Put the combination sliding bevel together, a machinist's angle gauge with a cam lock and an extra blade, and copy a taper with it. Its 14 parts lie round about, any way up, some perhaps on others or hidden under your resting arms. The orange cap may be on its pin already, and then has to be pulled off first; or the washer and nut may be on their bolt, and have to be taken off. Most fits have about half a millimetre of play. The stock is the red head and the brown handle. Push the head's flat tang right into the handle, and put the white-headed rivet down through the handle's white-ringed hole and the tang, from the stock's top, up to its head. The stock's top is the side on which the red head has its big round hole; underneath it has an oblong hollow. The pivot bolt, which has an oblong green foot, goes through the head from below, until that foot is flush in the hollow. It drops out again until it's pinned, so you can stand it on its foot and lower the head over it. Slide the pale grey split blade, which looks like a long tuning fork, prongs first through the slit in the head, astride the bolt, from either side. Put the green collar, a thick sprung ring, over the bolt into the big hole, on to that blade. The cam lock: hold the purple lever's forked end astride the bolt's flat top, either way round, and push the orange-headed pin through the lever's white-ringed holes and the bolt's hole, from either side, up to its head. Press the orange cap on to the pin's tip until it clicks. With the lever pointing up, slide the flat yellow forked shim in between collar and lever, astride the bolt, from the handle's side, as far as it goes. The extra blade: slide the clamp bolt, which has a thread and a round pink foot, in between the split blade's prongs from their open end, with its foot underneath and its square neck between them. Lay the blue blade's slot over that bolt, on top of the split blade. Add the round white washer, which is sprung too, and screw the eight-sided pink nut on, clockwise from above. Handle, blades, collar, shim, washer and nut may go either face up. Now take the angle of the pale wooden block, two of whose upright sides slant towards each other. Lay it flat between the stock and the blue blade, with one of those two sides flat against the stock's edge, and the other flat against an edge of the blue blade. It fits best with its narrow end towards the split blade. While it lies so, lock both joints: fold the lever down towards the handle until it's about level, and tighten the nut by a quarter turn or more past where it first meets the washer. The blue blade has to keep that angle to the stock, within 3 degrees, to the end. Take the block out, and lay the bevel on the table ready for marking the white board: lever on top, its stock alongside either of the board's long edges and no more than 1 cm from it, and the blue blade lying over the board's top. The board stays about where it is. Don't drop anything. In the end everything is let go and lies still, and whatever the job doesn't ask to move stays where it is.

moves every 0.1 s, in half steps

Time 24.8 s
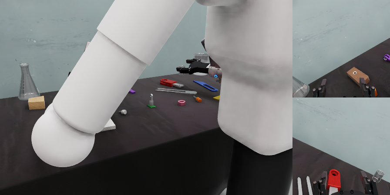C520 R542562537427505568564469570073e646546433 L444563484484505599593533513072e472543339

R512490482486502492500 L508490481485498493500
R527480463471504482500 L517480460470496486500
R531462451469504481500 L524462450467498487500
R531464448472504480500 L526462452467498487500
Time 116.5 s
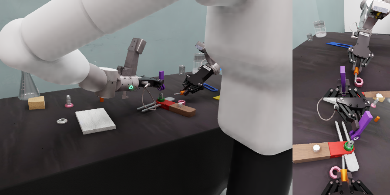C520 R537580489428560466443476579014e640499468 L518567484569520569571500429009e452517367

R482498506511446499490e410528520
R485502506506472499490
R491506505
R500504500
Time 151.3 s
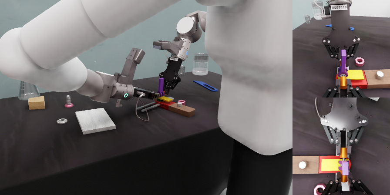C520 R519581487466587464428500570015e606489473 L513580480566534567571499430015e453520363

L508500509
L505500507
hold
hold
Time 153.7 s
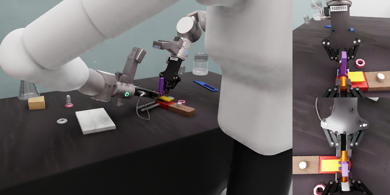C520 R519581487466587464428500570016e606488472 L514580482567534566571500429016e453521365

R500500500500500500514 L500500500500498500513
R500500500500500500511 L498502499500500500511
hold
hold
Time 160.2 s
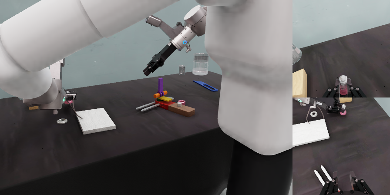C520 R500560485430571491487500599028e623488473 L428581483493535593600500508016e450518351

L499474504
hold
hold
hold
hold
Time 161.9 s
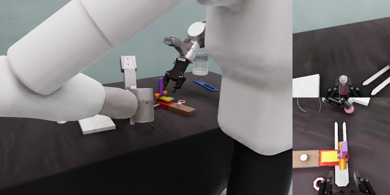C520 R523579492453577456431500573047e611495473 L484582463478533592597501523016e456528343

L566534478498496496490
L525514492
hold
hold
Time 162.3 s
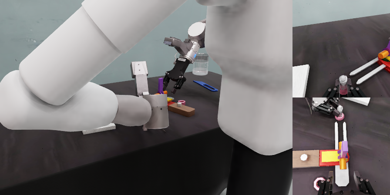C520 R523580491453577456431500573047e611495473 L490585461477534591597500524016e459533343

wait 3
R497512498498498499494
R495520493500498497494
R493524492
R497518495
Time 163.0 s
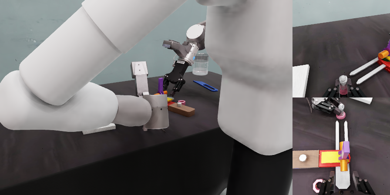C520 R522582490454577455430500572042e609497472 L490585461477534591597500524016e459533343

R498516496
R497516498
R495516496
R497516498
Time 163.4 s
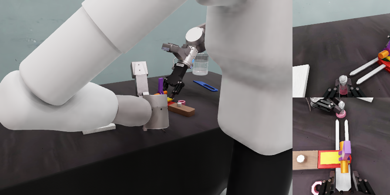C520 R522585490454577455430500572042e608498472 L490585461477534591597500524016e459533343

R497516498
R498512499
R498506499
R500502500500500500460
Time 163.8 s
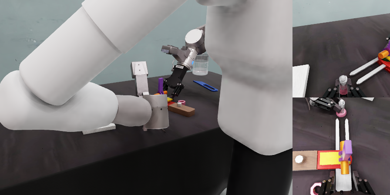C520 R521587490455577455430501572037e607499472 L490585461477534591597500524016e459533343

R500502500500500500460
R500502500500500500468
R500502500500500500468
R500502500500500500468
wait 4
L503502505
L508502509
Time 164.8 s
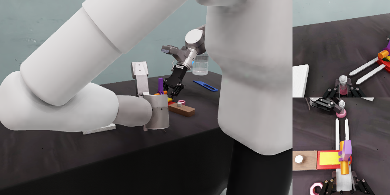C520 R521587490454577455430500572033e607499472 L490586461477534591597500524016e460533344

L508502509
L507500511
L507500511
L508500509
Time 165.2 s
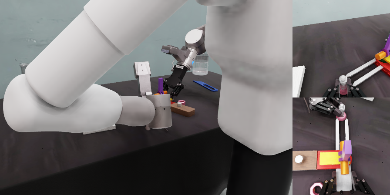C520 R521587490454577455430500572033e607499472 L492586463477534591597500524016e461534345

L503500505
hold
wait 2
L502500504500500500508
L502498507
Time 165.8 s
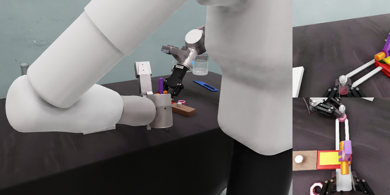C520 R521587490454577455430500572033e607499472 L493586464477534591597500524016e461535346

L508498509
L510498510
L508498509
L508498509
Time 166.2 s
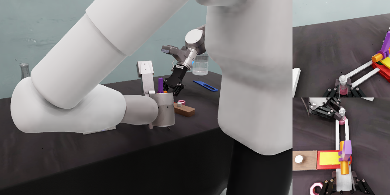C520 R521587490454577455430500572033e607499472 L494586466477534591597500524016e462536348

L510500510
L508498509
L508498509
L510498510
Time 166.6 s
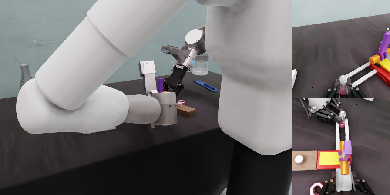C520 R521587490454577455430500572033e607499472 L496586467477534591597500524016e463537349

L508498509
L508500509
L510500510
L508498509
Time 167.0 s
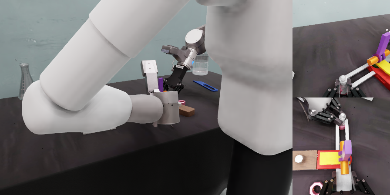C520 R521587490454577456431500572033e607499472 L497586469477534591597500525016e465538351

L513498510
L514500511
L511500509
L511498509
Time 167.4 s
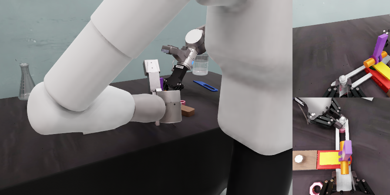C520 R521587490454577456431500572033e607499472 L499586471477534591597500524016e466539353

L513498510
L511498509
L510500510
L511500512
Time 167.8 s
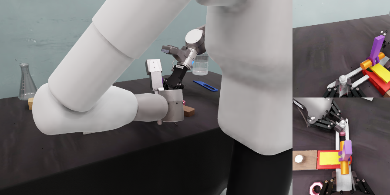C520 R521587490454577456431500572033e607499472 L501586473477534591597500524016e467540354

L511498509
L505500504
hold
hold
hold
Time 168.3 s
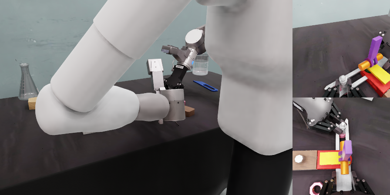C520 R521587490454577456431500572033e607499472 L502586473477534591597500524016e468541355

R501500498500500500515 L502500501500502500514
R501500498500500500515 L502500501500502500505
R501500498500500500512
hold
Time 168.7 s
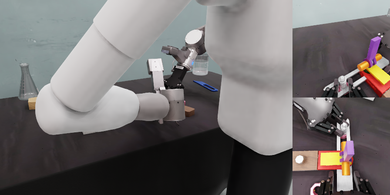C520 R521587489455577455430500572046e607499472 L502586474478534591597500524022e468540355

hold
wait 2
R503480505 L503482487
R508462512 L506466477
R510450516 L510460472
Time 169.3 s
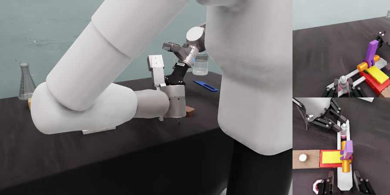C520 R523584490455577455430501572046e609498472 L502582472478534591597500524022e466539354

R510448516 L510460472
R504466508 L507478482
R499486504 L505494494
R498496499
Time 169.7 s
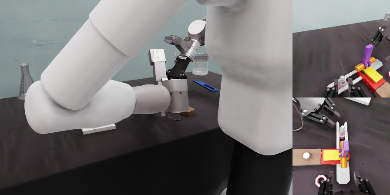C520 R524578492455577456430500572046e611494473 L503577468478534592597500523022e464538352

hold
hold
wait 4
R519500518515484497500 L473468489488508498500
R541500535533470493500 L445438479477514497500
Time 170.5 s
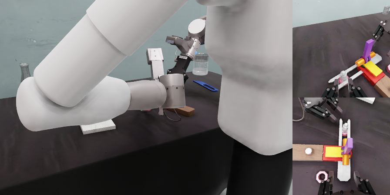C520 R526578493457579456427498568046e611493473 L503579466481540590598500520022e462536350

R554498554542464492500 L415414481480516499500
R562496557540462491500 L409424479480516499500
R571496564539464490500 L399440473479516501500
R576496568539464490500 L394450472476516501500
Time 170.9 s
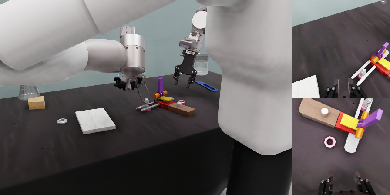C520 R540578506474593475409486540046e613485473 L485566459496559581600499505022e448513338

R581496572539464490500 L390466471473518502500
R582496570539464490500 L389476473469520501500
R580496569539464490500 L422484486482508503500
R582496568539464490500 L463482504
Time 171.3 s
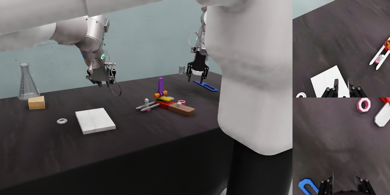C520 R555578519484599495402485513046e619480473 L468563455503572570600500495022e445500331

R579496565537464491500e563498494 L500494503
R575496560537464491500e567506492 L502496501
R561500551536464493500 L502496501
R561502546536464490500
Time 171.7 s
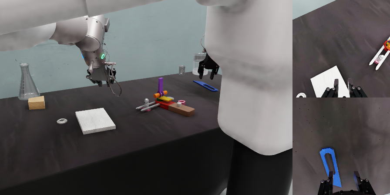C520 R571578534489596524403494478046e632479471 L468562455503571570600500495022e445500331

R542516534526474493500
R528536522517482495500e522528497
R512530507507490498500e511526499
R507518495
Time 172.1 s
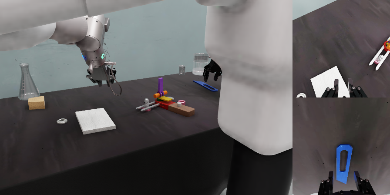C520 R576582539489594533405500467046e637481470 L468562455503571570600500495022e445500331

R500504497
hold
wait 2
R499514502500500500494
R498524503498500499494
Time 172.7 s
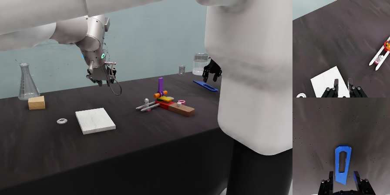C520 R576583539488594533406499467043e636482470 L468562455503571570600500495022e445500331

R500526503
R502518504
R503516502
R502516504
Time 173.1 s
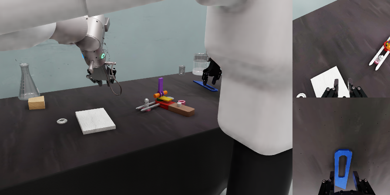C520 R575586539488594532406499467041e634484471 L468562455503571570600500495022e445500331

R503516502
R503516502
R503516502
R503512502
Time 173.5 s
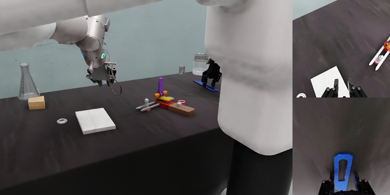C520 R575589540488594532406499467041e633485471 L468562455503571570600500495022e445500331

R503506502
R503502502
R504502501
R504502501
R504502501
hold
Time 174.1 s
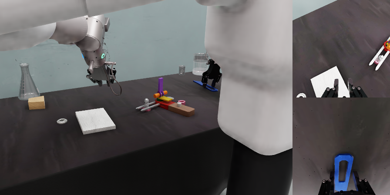C520 R575589540488594532406500467041e633485471 L468562455503571570600500495022e445500331

R502502501501502498460
R502500501501500498460
R498500499500500500468
R500500497500500500468
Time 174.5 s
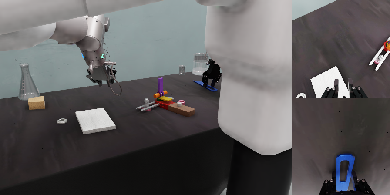C520 R575590540489594533405500467034e633485471 L468562455503571570600500495022e445500331

R501500498500500500468
R500470500
R500440500
R496450505
R492476507
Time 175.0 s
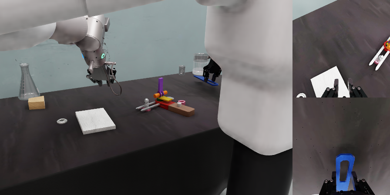C520 R576583540489594533405501467034e635482471 L468562455503571570600500495022e445500331

R497494500
hold
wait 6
R481492482500478500490 L504494501497518513525
R463484463500454500490 L510486503495536529525
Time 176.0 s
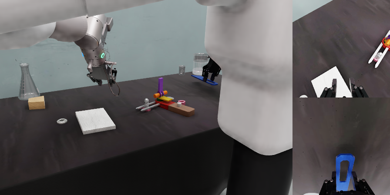C520 R573581537485594531410500457034e635481470 L469561455505573569599507486036e445500332

R452474451500446500490 L511480506494540536516
R450470447500448500490 L514480508494540533500
R441466443502446501490e505486497 L517480511495542532500
R439464439500446500490e500486497 L516478512494542533500
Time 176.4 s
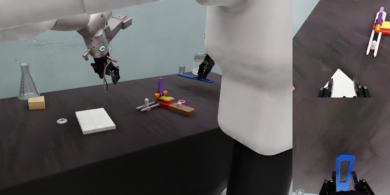C520 R562575526474594523434501425034e636477470 L472558456506577564585530456045e444498336

R433462434499446502490 L517480511494542533500
R430458434502446501490 L517480514495544532500
R427458431502446501490 L516482512494544531500
R427460431500446500490 L516482512494544531500
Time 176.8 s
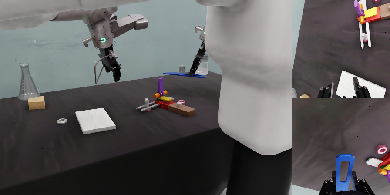C520 R548567512467594511468499405034e632472470 L475555458507582557556544430045e442495342

R430460431501446498490 L517482514496544530500
R430460431503444500490 L519484515496544530500
R431462435502444501490 L519484515495546529500
R435464438500446500490e449482500 L519484515496548527500
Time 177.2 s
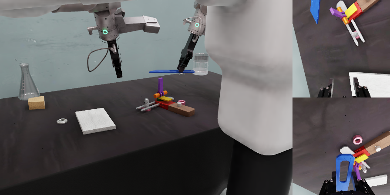C520 R534559497465594496509499400034e622466469 L480552460508585552519550415045e442491349

R441466445501446498490e447486499 L516484515496546527500
R438466446502446501490 L517486514494546526500
R449474452502446501490 L520486516496548525500
R451474459502446501490 L518488517496548525500
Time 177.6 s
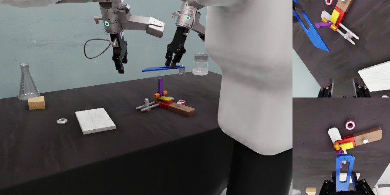C520 R523553485469593483547500412034e612463469 L484549462509588546478547414045e442488356

R472486480501470498490 L519490515497548523500
R490496497501494498490 L519488515497548523500
L519490515497548523500
L519490518498550522500
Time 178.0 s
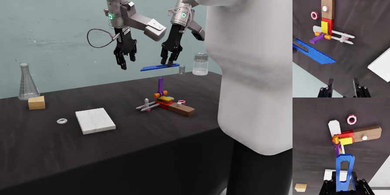C520 R520552484471594481554500416034e608463468 L488547464510591540442538428045e443484364

L518492517497550520500
L518492517497550520500
L519490515498550519500
L519492515498550519500e516466541
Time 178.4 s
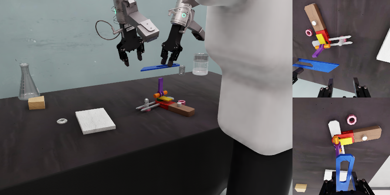C520 R520552484471594481554500416034e608463468 L493546466511593534414526456045e446481372

L518494517498550519500e519464543
L516492515498552519500
L516494515498552516500
L519494515497550513500
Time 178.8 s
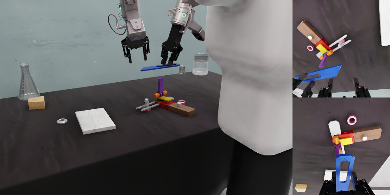C520 R520552484471594481554500416034e608463468 L495545468511595528402515487045e449477379

L520494513497552513500
L522498515498552512500
L521500512497552510500
L520498511497552510500e545404533
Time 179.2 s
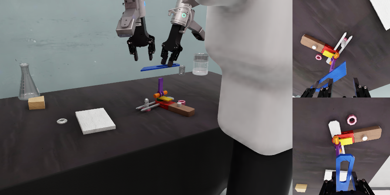C520 R520552484471594481554500416034e608463468 L501545471514596523404508527045e455473387

L508496509496560515500e551406533
L507496508496566515500e555422536
L510498503495574516500e563424537
L508500499495580516500e570426538
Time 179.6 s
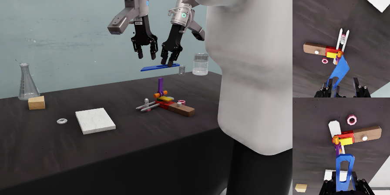C520 R520552484471594481554500416034e608463468 L504544474516597519418503557045e462461392

L505500497493582518500e570436538
L500500497493578518500e564454535
L496500499496542512500
L495500503499508504500
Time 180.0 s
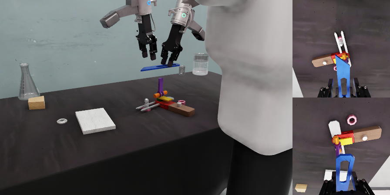C520 R520552484471594481554500416034e608463468 L505544473514598510446499584045e471454397

hold
hold
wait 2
L503516502
L504528501498502499500
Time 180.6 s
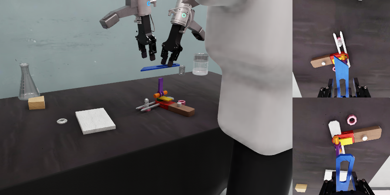C520 R520552484471594481554500416034e608463468 L504545474514598511446498584045e471454397

L506532499
L503522500
L502518501497500500495
L503518502498500499495
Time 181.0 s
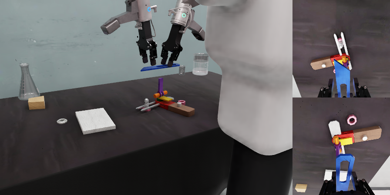C520 R520552484471594481554500416034e608463468 L505550474515598509447500585043e472457399

L503520502
L503518500
L503516500
L503514500
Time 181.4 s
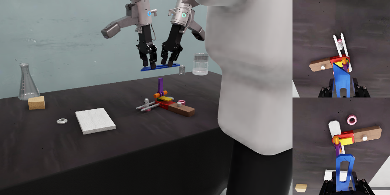C520 R520552484471594481554500416034e608463468 L505553474515598509447500585041e472458400

L503510500
L503506500
hold
hold
hold
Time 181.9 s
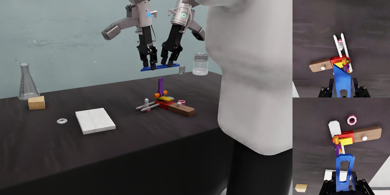C520 R520552484471594481554500416034e608463468 L505553474515598509447500585041e472459400

L503502500500500500460
L500500500500500500460
L500500500500500500467
L500500500500500500467
L500500500500500500467
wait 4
R498500499500500500514
